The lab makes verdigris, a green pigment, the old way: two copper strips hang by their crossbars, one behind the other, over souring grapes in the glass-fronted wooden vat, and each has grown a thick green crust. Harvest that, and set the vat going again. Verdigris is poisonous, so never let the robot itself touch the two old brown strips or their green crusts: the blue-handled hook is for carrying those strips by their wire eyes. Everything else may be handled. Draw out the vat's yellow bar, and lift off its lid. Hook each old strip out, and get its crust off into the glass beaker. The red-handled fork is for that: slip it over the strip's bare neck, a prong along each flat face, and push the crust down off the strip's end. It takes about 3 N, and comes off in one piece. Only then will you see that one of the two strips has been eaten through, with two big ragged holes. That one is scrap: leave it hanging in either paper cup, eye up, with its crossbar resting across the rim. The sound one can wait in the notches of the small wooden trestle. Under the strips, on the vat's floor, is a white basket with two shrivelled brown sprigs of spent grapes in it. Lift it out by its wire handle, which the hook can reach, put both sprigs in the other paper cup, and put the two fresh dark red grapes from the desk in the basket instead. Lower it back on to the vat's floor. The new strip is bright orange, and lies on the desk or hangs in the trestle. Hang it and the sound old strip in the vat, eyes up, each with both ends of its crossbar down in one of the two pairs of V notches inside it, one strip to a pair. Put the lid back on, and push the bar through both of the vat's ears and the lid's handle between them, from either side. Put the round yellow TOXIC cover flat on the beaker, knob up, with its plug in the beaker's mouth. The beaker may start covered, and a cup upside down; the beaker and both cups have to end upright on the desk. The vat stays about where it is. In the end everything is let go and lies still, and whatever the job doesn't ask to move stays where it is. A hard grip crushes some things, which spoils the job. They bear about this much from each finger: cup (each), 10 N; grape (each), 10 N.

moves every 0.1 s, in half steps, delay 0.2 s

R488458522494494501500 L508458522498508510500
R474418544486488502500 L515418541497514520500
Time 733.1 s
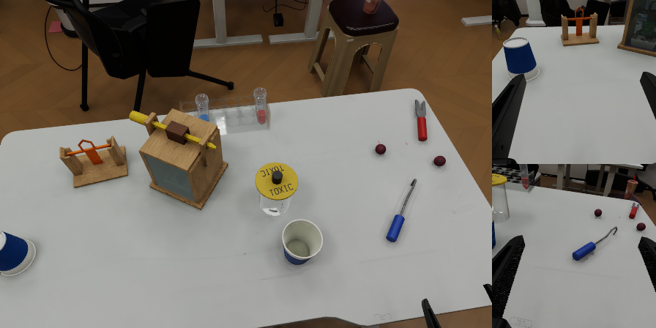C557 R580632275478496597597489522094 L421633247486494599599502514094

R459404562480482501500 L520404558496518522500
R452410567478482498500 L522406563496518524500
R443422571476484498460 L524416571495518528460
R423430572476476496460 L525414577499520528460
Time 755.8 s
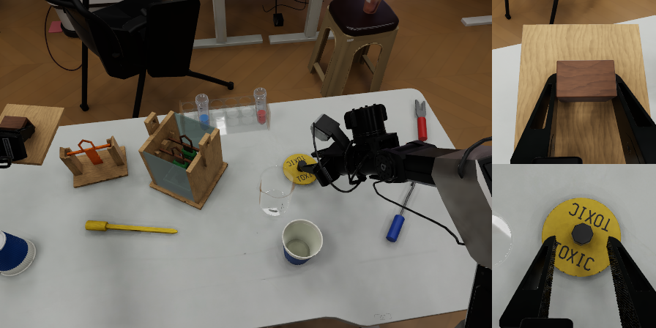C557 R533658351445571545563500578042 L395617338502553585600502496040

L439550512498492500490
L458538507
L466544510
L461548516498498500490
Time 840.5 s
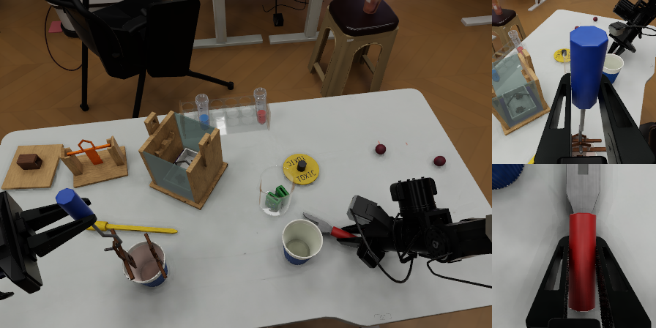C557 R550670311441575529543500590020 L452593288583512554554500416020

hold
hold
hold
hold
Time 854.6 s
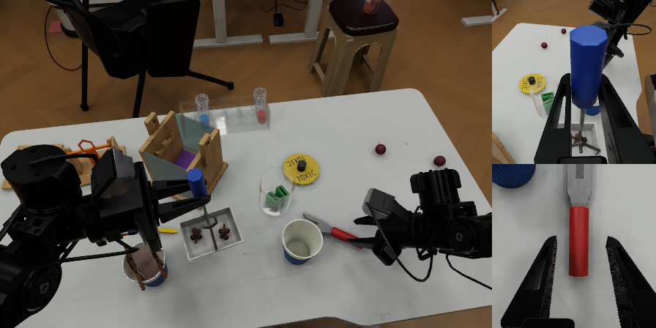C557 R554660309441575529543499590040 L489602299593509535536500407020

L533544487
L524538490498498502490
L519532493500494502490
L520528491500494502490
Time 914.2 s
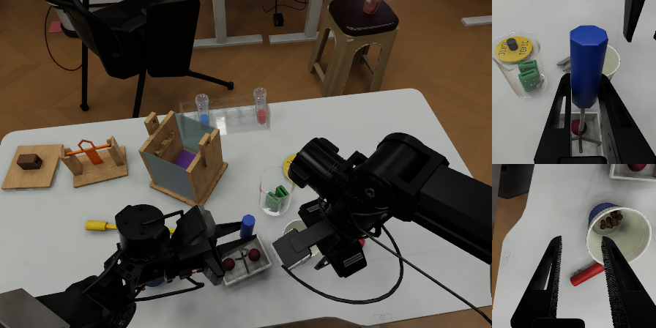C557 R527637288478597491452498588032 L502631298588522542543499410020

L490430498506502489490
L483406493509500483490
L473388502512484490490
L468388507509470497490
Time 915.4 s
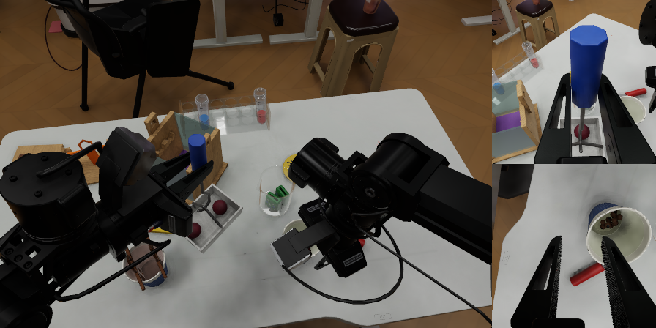C557 R527637288478597491452498588032 L481582309557518580582502442020

L438432565504476499490
L449450560504484499490
L453464559502486500490
L469472539504490499490
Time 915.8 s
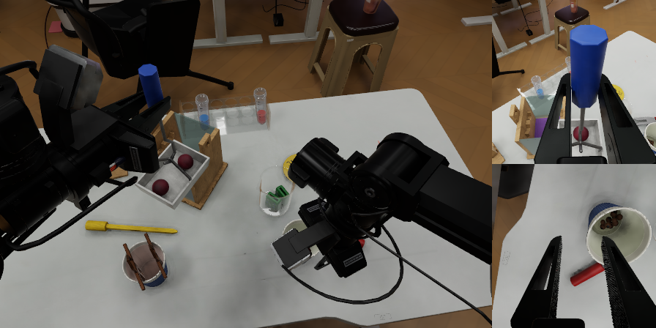C557 R527637288478597491452498588032 L470571321544518588589502455020

L474486544504492499490
L472494554504494499490
L468500570504492499490
L478502547502494498490
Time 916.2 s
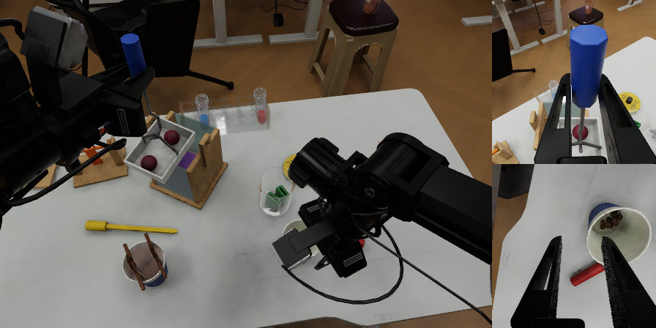C557 R527637288478597491452498588032 L466569329540516590591502459020

L491520539502500498490
L501530541505502497490
L500538547
L500534535
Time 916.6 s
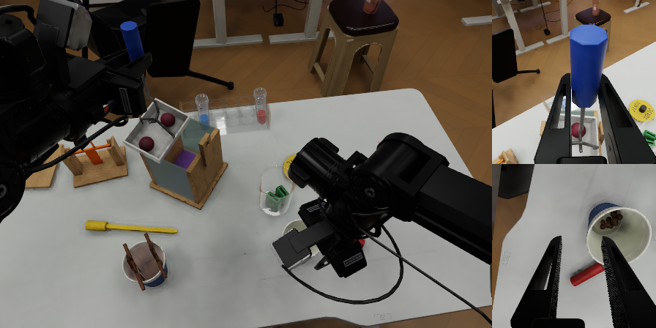C557 R527637288478597491452498588032 L464574339538515591592501461020

L502530527502502498490
L503520521
L503516517504502499490
L504516515
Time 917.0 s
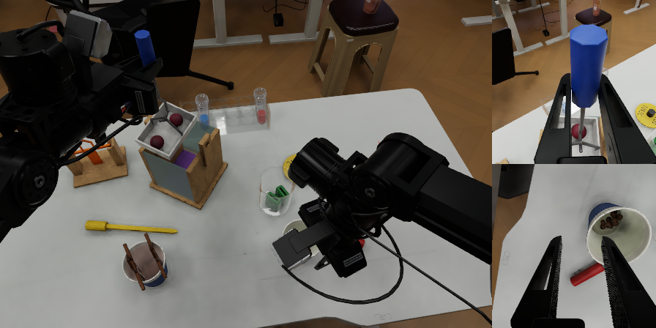C557 R527637288478597491452498588032 L465582345539515591592501460020

L502512513502502498490
L502506511
L501504508
L501502508
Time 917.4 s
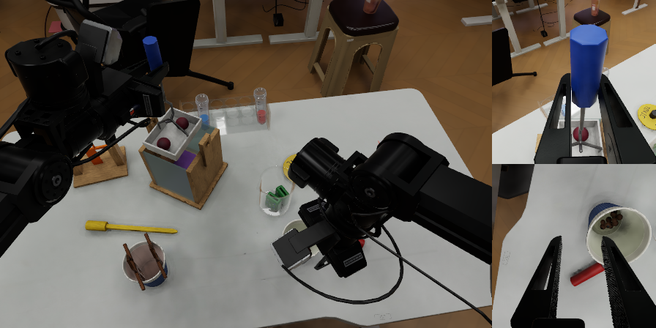C557 R527637288478597491452498588032 L466586348540515590591500459020

L501502508502502498490
L501502508
L499498506
L498494502
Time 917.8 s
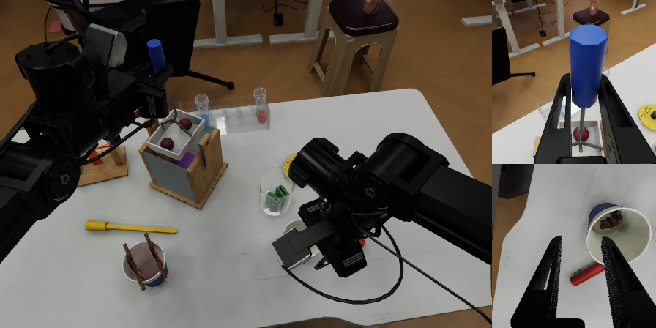C557 R527637288478597491452498588032 L466589350541515590591500459020

L498488500
L498488500
L496488499
L496486499
L498490498
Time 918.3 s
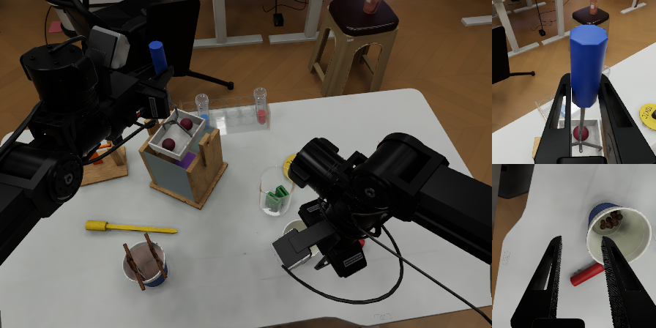C557 R527637288478597491452498588032 L466589350541515590591500459020

L498490498
L500494498
hold
hold
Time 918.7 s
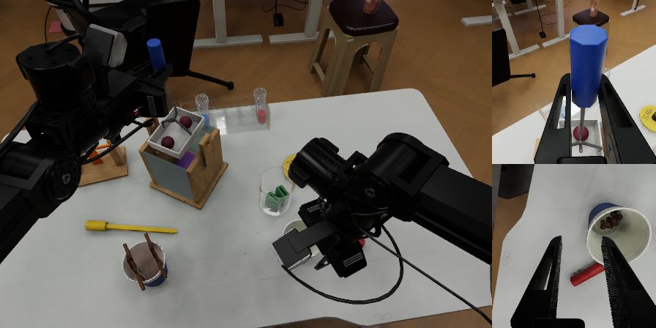C557 R527637288478597491452498588032 L466588350541514590591500459020

hold
L500524500
L500548500
L500570500
L500578500
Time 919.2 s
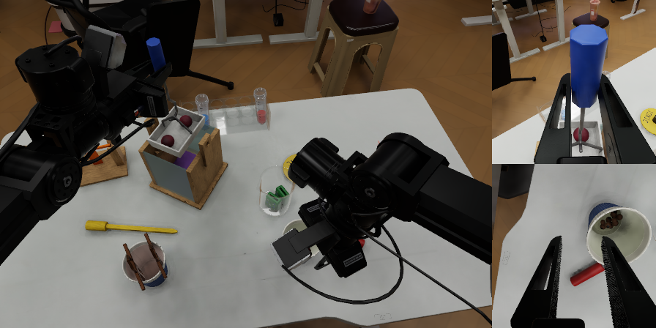C557 R527637288478597491452498588032 L466590350541511590591500459020

L500574500
L502570500
L502574500496500501490
L502576500494500501490
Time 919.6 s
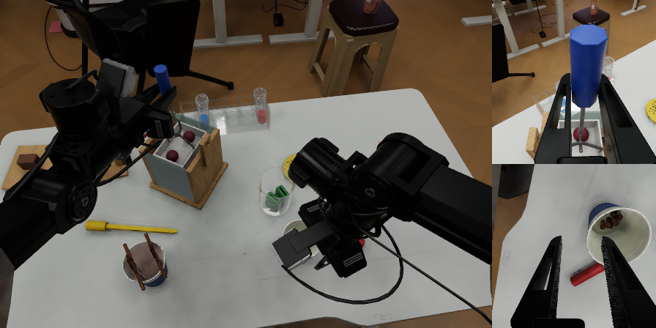C557 R527637288478597491452498588032 L466605350541512590591500459020

L500576502
L500572502
L500572500
L500572498
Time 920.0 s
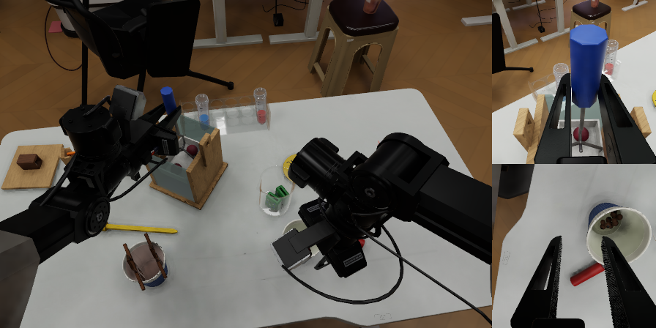C557 R527637288478597491452498588032 L466617350541513590591500459020

L500560498
L501550496498500500490
L499538496502500500490
L499540496
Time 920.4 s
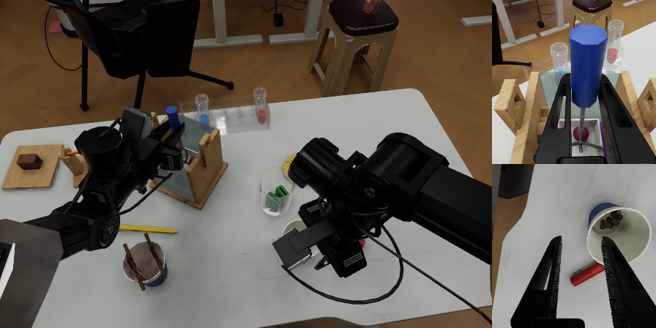C557 R527637288478597491452498588032 L466626350541512590591500459020

L499536496
L500526498
L500520500
L500516498
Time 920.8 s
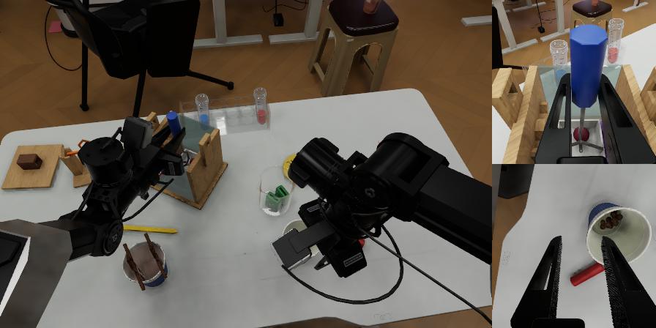C557 R527637288478597491452498588032 L466628350541511591591500459020

L505516509494500501490
L511514520491500503490
L513506529491500505490
L515506529491500505490
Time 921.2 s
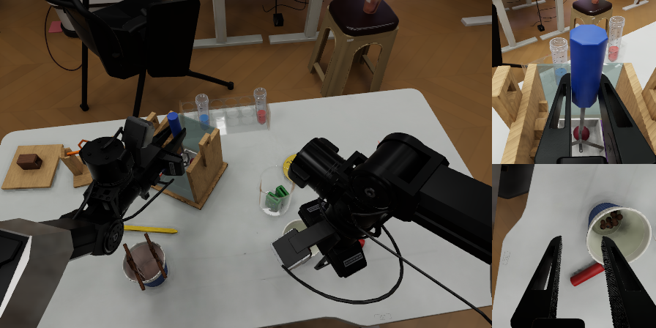C557 R527637288478597491452498588032 L466628351541512590591500459020

L513504529493500505490
L513504529493500505490
L509506518493500503490
L505508507
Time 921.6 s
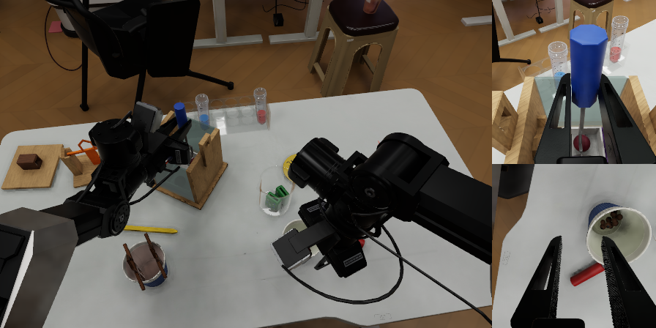C557 R527637288478597491452498588032 L468627357541517590591500459020

L502512500
L502512500
L501494496502500500490
L499476492505500497490
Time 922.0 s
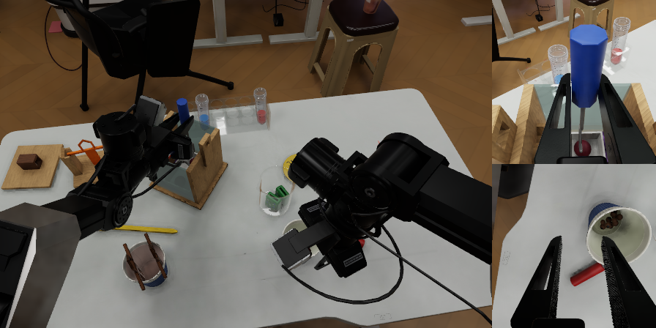C557 R527637288478597491452498588032 L469628357541518589591500459020

L497456491507500497490
L497438491507500497490
L497458495
L498482498
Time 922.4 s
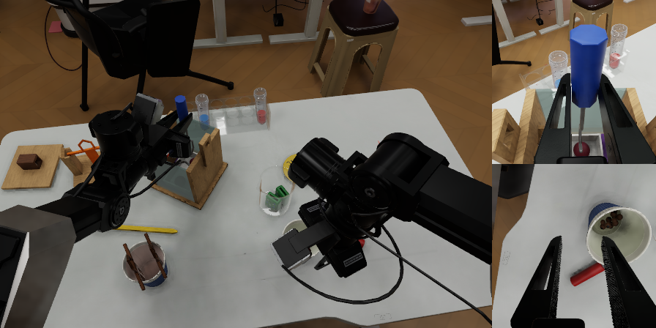C557 R527637288478597491452498588032 L469620356541514590591500459020

L500504498
L500508500
L500510500
L500506500
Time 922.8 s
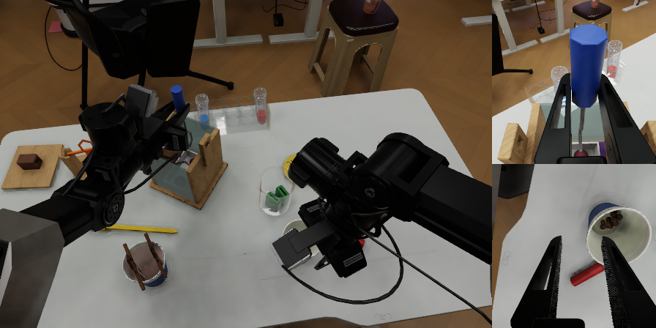C557 R527637288478597491452498588032 L469617356541513590591500458020

L500504500
hold
hold
hold
hold
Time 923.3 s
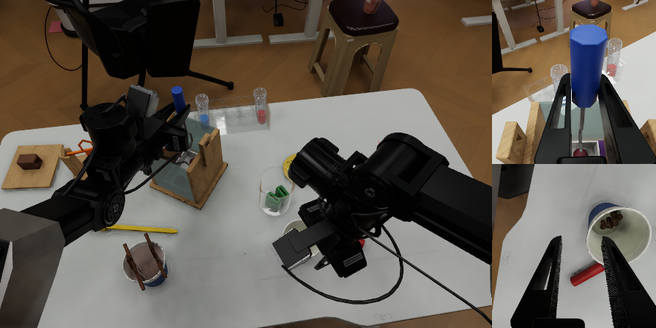C557 R527637288478597491452498588032 L469618356541513590591500458020

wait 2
L500454500
L500408500
L496368499504496501490
L491348494510492500490
L457372491510480502490
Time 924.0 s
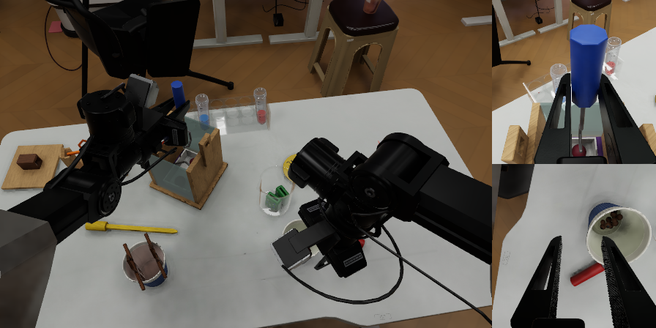C557 R527637288478597491452498588032 L469608356541518590591499459020

L427398488507468505490
L417438490503470505490
L420464494504476503490
L419482498504478501490
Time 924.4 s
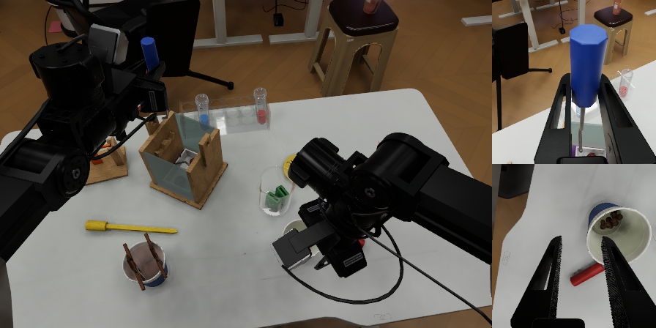C557 R527637288478597491452498588032 L458588354525515596597502475020

L445492499502486500490
L443500498502486500490
L431502500502482500490
L419506500502480500490
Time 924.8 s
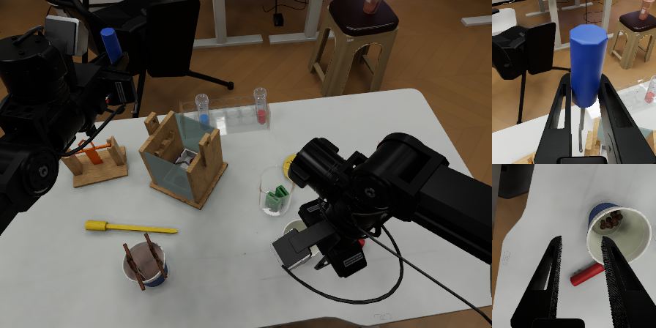C557 R527637288478597491452498588032 L444587354512514598599503487020

L443504500502486500490
L445508501502486500490
L437514503502482500490
L422522505500478500490
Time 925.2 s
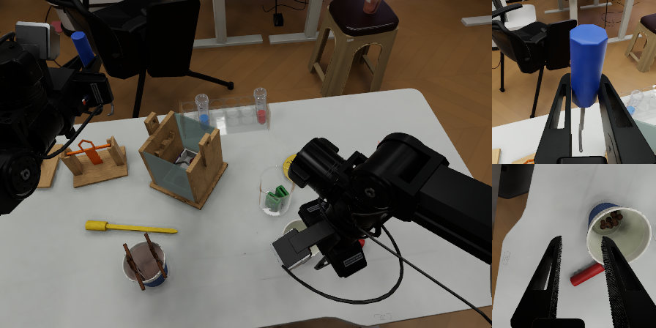C557 R527637288478597491452498588032 L432590355502514599600503497020

L444516505500486500490
L450522508500486498490
L443530511502482498490
L437536514500480498490
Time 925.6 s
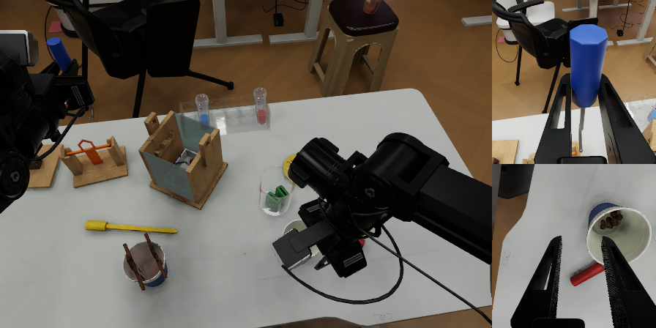C557 R527637288478597491452498588032 L421593356491513599600502508020

L452534510498486500490
L466530510498488500490
L472530511500486498490
L476524512500488498490
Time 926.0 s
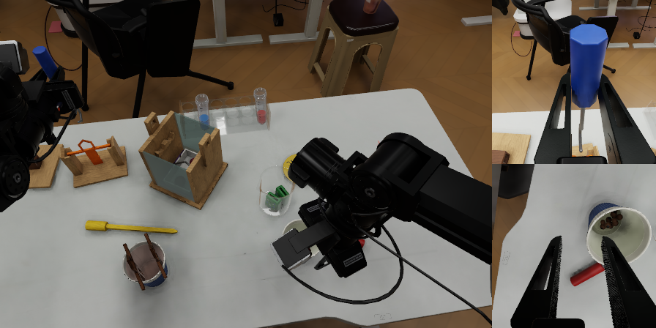C557 R527637288478597491452498588032 L413600358483515597599502517020

L480520509500490500490
L483516507500492500490
L485514506500494500490
L485510506502494500490
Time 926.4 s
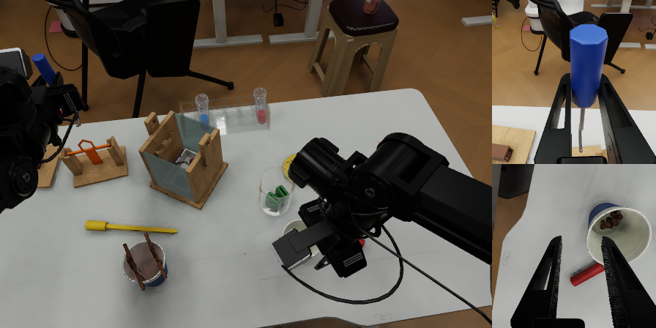C557 R527637288478597491452498588032 L409605360476515596597501524020

L487510506502494500490
L487510506500494498490
L487510504500494498490
L489506502
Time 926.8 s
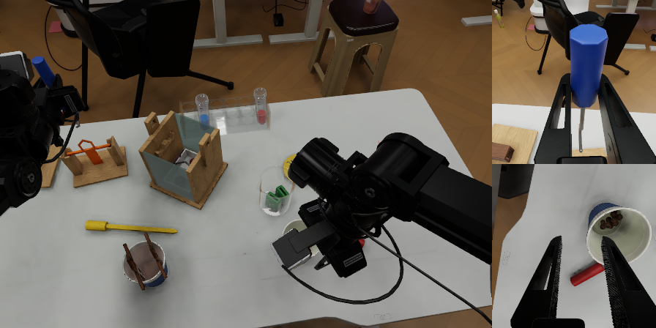C557 R527637288478597491452498588032 L408606361474515595596500526020

L494500501
L496498499
L496498499
L496496499
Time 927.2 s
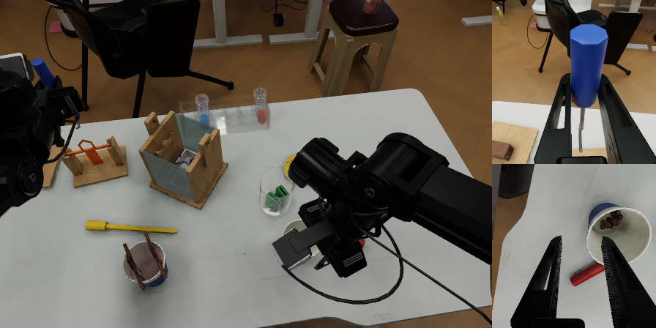C557 R527637288478597491452498588032 L407607361473515595596500527020

L496498499
hold
hold
hold
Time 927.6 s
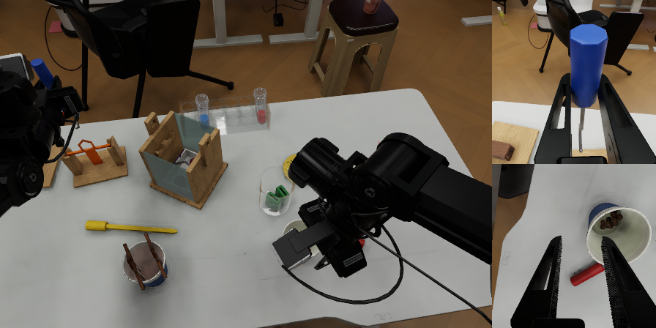C557 R527637288478597491452498588032 L406607361472515595596500528020

hold
R509502530499506508500 L500518500
R519504558496514513500 L502538502
R526506575495520515500 L502552500
R519506554496514510500 L502540500
R517504556498514510513 L502532500
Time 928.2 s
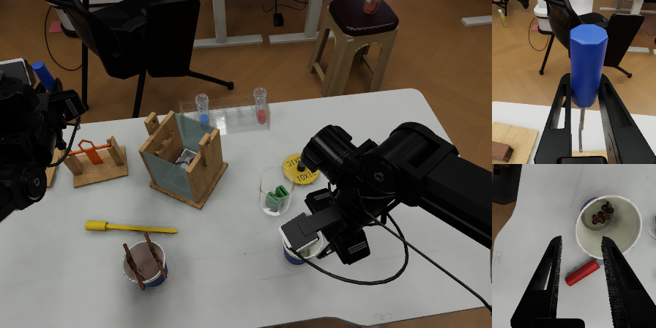C557 R530638297470595490460497591032 L406613361472514595596500528020

R518504564498516514513 L502526500
R523508577497520516507 L502524498
R519508556498514510500 L502520498
R517510556498512510500 L502512500
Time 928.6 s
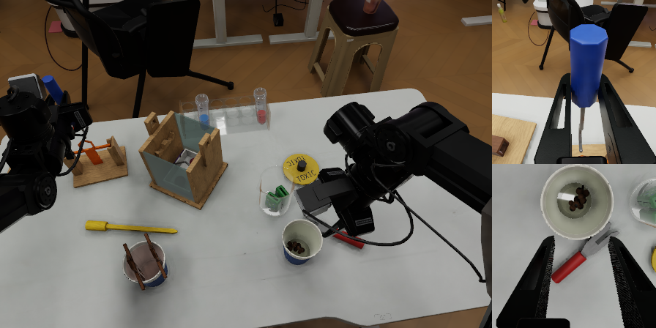C557 R534639309461592492470495595045 L406618361472514595596500528020

R516510564495514515500
R521514577495518515500
R519512556498514510500
R513514553498512510500
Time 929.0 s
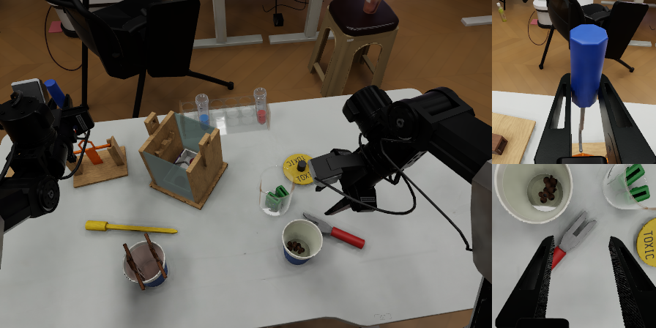C557 R537641321452587493479496598045 L406620361472515595596500528020

R512518563496514513500
R514522575497518516500
R513522555496514511500
R507524552496512511500 L505500485
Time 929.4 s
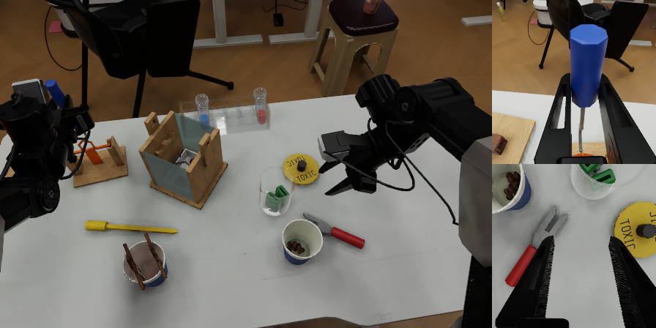C557 R538644332443582497488496599045 L406620361472515595596500528020

R502532559496514513500 L509500471
R503540567497518516500 L512498464
R504534547496512510500 L511494473
R497536540497510508500 L506498487
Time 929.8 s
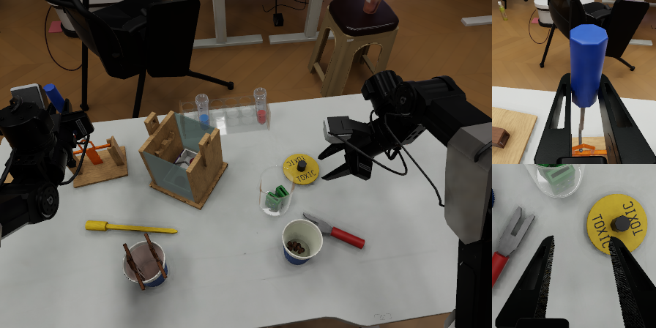C557 R539650343435576501498497600045 L407620357472515595596500529020

R488544547496512511500 L503500496
R485552552498512514500
R494546537497510508500
R499522516 L502486502
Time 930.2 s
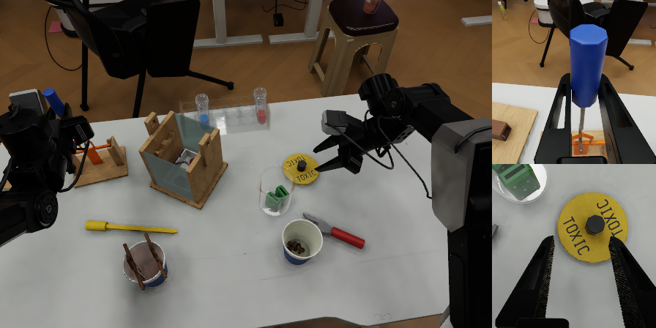C557 R536658351430571504506499600045 L407620356472515595596500529020

R499504504 L502474502
L502460502
L500450502
L510438500502504502490
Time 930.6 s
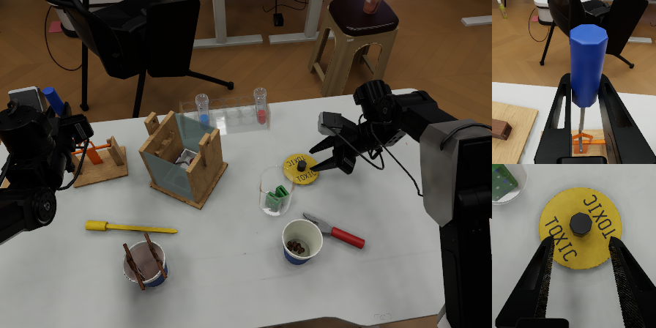C557 R536660352430571504507501600045 L408616356472516595596500529020

L521426495501508504490
L528416493503512505490
L519440495504508503490
L522448490504508503490
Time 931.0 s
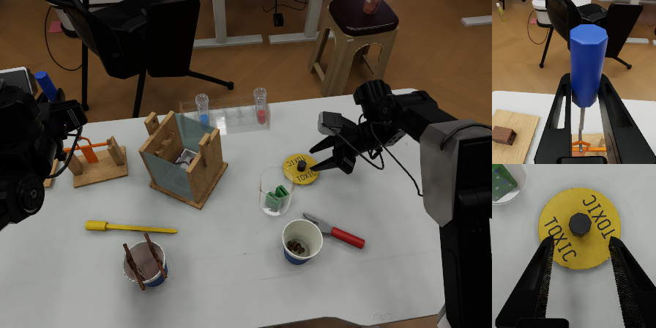C557 R536660353430571505507500600045 L411606355475516596597502525020

L533446485500510502490
L542434481500512502490
L531438485506510503490
L533442485504510503490
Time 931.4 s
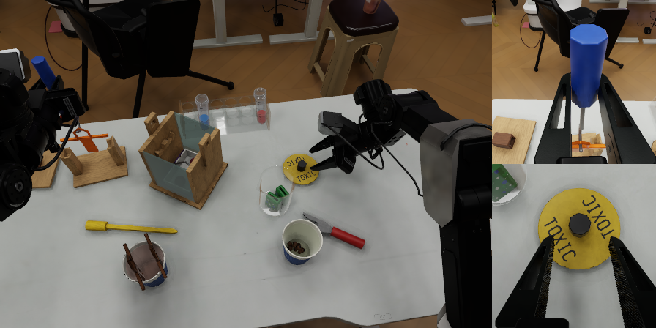C557 R536660353430571505507500600045 L416596353480517597598502520020

L540448482500510502490
L548440480500512502490
L533446483504508501490
L535448484504508501490
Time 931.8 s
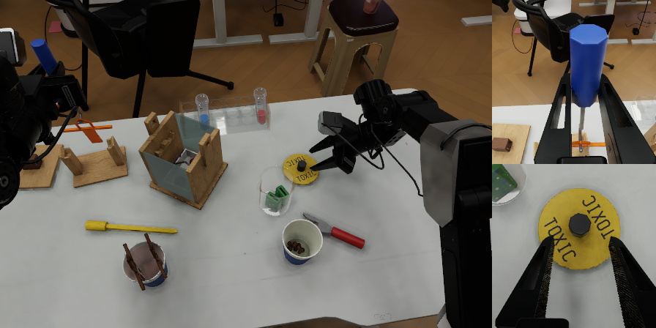C557 R536660353430571505507500600045 L423587350486517598599503513020

L546454481500510500490
L556444479502512500490
L539452484504508501490
L543460485502508500490
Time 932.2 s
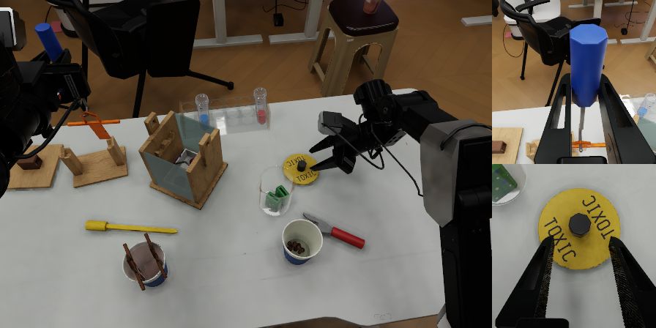C557 R536660353430571505507500600045 L431578346492516598600503507020

L557468485500510500490
L572464484500512500490
L548474490502508500490
L551492499502508498490
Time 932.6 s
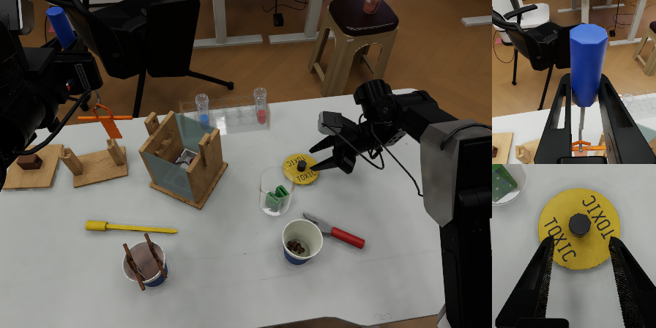C557 R536660353430571505507500600045 L443570343499516599600503501020

L562510505500508498490
L574512505500510498490
L554512505500508498490
L537518510
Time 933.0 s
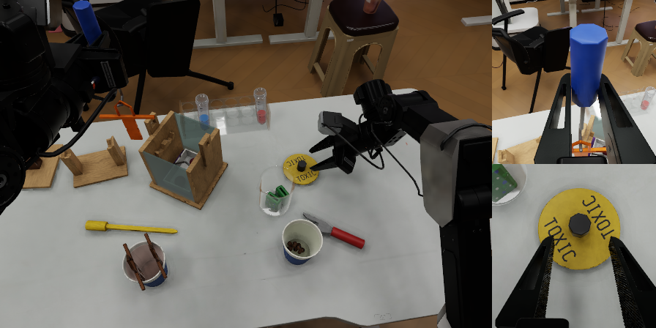C557 R536660353430571505507500600045 L452570342503515599600502496020

L528526513500504500490
L524526512
L523526510
L519520509500502498490
